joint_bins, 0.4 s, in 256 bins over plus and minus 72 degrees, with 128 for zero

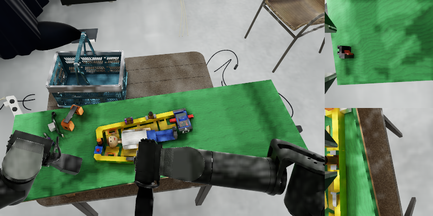R joints -50 -18 77 -96 58 -2 91, 428 16 201, 33 -9 -94, 24 97 -1, 39. L joints -86 56 -120 -106 -25 48 -75, 460 394 214, 11 49 -87, -98 22 0, 61. Camera 143 37 937, 54 -9 -84, -17 -99 0

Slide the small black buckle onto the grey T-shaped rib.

120 126 132 120 121 134 133 95 128 128 128 128 128 128 128 147
